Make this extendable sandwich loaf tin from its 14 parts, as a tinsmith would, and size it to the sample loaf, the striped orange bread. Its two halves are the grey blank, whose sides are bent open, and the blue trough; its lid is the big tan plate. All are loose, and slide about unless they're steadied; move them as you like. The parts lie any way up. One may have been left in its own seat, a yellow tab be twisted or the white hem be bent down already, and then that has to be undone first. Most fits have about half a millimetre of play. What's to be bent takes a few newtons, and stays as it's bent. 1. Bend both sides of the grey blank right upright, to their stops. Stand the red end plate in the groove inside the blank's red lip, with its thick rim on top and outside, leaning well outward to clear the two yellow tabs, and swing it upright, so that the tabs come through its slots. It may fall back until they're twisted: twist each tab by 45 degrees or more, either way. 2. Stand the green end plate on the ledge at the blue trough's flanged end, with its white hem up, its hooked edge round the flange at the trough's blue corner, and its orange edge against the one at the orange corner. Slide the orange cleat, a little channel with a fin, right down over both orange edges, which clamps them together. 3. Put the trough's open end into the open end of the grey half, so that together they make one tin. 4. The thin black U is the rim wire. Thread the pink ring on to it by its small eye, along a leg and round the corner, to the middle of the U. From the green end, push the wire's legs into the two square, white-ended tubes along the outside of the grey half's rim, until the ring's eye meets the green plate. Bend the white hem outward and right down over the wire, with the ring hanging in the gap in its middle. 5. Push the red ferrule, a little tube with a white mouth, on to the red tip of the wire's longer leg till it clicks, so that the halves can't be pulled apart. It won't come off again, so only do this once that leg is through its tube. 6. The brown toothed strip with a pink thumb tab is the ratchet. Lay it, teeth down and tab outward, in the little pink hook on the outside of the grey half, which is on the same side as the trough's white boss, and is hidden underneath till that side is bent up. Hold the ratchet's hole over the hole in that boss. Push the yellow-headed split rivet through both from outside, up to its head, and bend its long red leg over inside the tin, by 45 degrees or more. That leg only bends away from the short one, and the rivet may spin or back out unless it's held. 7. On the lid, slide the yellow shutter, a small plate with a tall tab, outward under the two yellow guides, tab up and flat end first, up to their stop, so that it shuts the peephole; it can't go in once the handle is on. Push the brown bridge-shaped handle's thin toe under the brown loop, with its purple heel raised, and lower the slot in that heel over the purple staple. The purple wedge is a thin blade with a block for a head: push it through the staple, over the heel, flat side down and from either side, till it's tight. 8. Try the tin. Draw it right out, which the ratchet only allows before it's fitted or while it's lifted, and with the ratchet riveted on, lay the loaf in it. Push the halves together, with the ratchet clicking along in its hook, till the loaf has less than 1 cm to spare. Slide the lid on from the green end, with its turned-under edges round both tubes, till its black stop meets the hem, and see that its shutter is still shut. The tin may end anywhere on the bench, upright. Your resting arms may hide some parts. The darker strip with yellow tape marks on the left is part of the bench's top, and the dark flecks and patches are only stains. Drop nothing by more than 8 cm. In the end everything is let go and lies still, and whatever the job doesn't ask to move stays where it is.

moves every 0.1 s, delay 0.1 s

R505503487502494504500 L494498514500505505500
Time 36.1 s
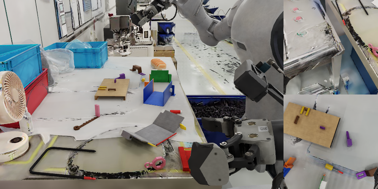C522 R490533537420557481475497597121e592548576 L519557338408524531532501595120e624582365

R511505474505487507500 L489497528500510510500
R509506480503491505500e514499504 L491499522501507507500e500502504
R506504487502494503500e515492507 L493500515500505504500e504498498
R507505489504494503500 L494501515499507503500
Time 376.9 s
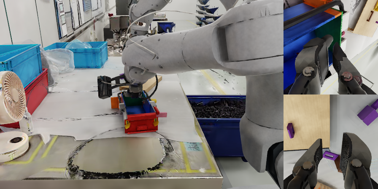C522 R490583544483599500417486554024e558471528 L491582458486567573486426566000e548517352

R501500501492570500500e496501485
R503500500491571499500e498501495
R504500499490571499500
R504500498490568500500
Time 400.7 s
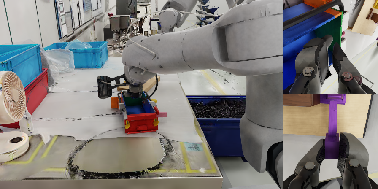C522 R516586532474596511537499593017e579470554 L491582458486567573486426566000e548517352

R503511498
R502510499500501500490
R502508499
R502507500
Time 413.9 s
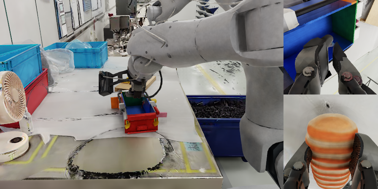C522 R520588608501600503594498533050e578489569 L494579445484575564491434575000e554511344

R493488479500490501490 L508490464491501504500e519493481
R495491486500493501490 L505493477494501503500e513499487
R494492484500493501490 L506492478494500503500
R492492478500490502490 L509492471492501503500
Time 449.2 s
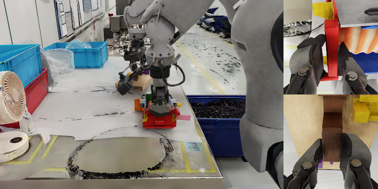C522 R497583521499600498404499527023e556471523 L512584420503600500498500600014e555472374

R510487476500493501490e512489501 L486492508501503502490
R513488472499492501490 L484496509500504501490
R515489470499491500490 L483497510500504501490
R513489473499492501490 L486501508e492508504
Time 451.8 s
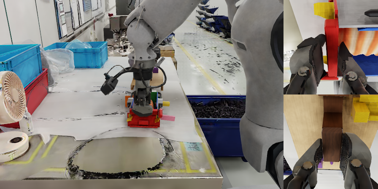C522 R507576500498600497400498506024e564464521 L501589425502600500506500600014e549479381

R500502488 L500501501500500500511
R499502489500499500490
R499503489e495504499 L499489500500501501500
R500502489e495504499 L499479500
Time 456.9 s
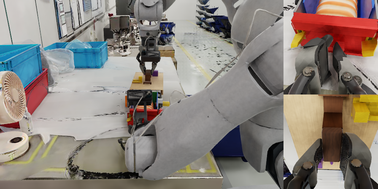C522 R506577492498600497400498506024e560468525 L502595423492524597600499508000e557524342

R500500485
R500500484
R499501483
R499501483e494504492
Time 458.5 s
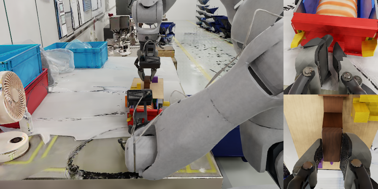C522 R505577473498600497400498505024e556470514 L502595423492524597600499508000e557524342

R501500497
hold
hold
hold
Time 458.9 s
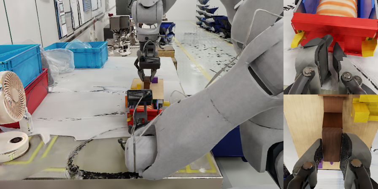C522 R505578473498600497400498505024e555471513 L502595423492524597600499508000e557524342

R500500490
R500500480
R499500474
R499501474
R499501474
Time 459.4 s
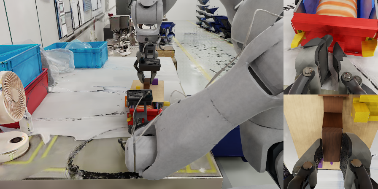C522 R504577464498600497400498506024e554472508 L502595423492524597600499508000e557524342

R499501474
R499501474
R499501474
R499500475
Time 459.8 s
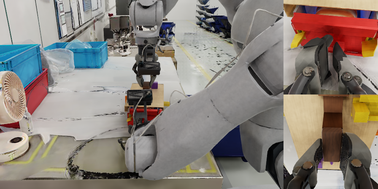C522 R504577454498600497400498506024e553475501 L502595423492524597600499508000e557524342

R499501477
R499501484e493510496
R499501487e493510499
R500500487
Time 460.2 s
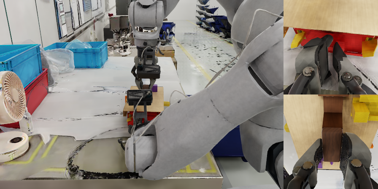C522 R503577447498600498400498505024e551478497 L502595423492524597600499508000e557524342

R500500488
R500501491
R499501493
R500500493e494508502
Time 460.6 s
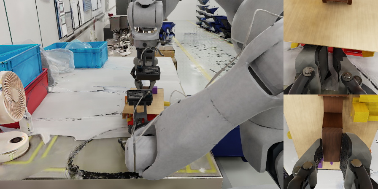C522 R503577444498600497400498505024e550480496 L502595423492524597600499508000e557524342

R500500494e493508504
R500500493
R500501493
R500501495
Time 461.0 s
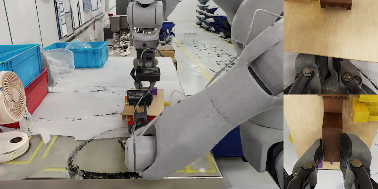C522 R503577442498600498400498505024e548482497 L502595423492524597600499508000e557524342

R500500496
R500500497e497504502
R500500497e497504502
R500500497
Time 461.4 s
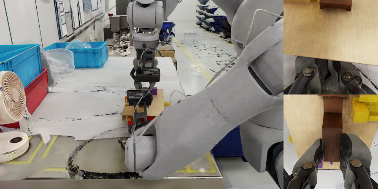C522 R503577441498600498400498505024e548482496 L502595423492524597600499508000e557524342

R500500498
hold
hold
hold
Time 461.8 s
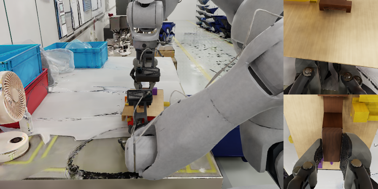C522 R502577441498600497400498505024e548483497 L502595423492524597600499508000e557523341

R500500500500500499514 L501497485
R500500500500500499513 L503494471
R500500500500500500511 L500496476
R501501502 L500490482
R500501502 L502481481
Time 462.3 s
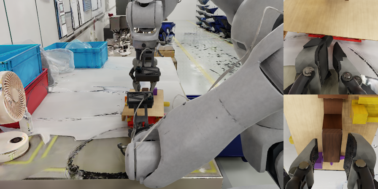C522 R503577440499600497400499505035e547483497 L502592415493523597600499508000e560521338

R499494501e497502506 L500471480
R499487501e498500508 L500466486
R500490499 L500478494
R500483499 L500477493
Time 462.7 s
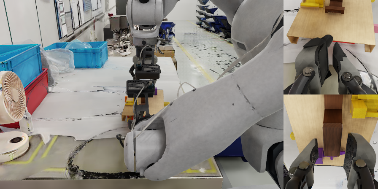C522 R502574441498600497400499505035e547482499 L502581409492523597600500508000e565516334

R500473500 L502471491
R498461499 L499462489
R498456500 L500462490
R498471499 L500477494
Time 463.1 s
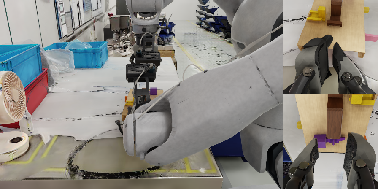C522 R503562441499600498400500505035e549479500 L503569406493524597600499508000e569511331

R498489499 L499492497
hold
hold
L502498496500500500520
L502495491500500500520
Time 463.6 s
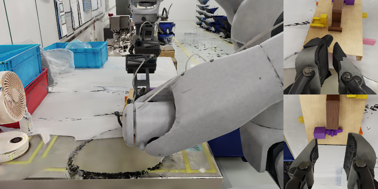C522 R502559441498600497400498505035e550478500 L503567405492524597600499508004e571509330

L502493489501500500536
L501494489500500500523
L501494489500499500533e501490501
L501493489500499500522e500488502
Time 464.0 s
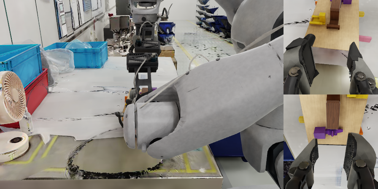C522 R502559441498600497400499505035e550478500 L504564400492523597600499509047e573509329

L501497493499500500513
L500498498
hold
hold
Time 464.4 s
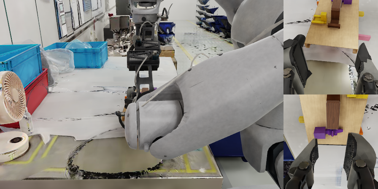C522 R502559441498600497400499505035e550478500 L504563399492523597600499509059e573506329

hold
hold
hold
hold
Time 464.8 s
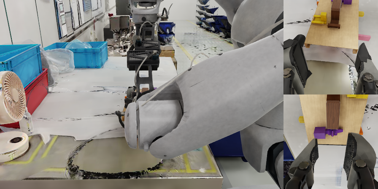C522 R502559441498600497400499505035e550478500 L504563399492523597600499509059e573506329

hold
hold
hold
hold
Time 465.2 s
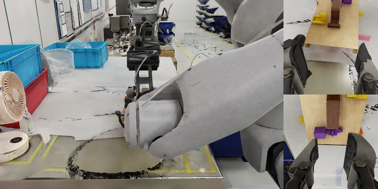C522 R502559441498600497400499505035e550478500 L504563399492523597600499509059e573506329

hold
hold
hold
hold
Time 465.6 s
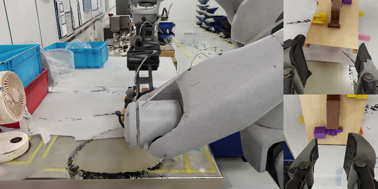C522 R502559441498600497400499505035e550478500 L504563399492523597600499509059e573506329

done
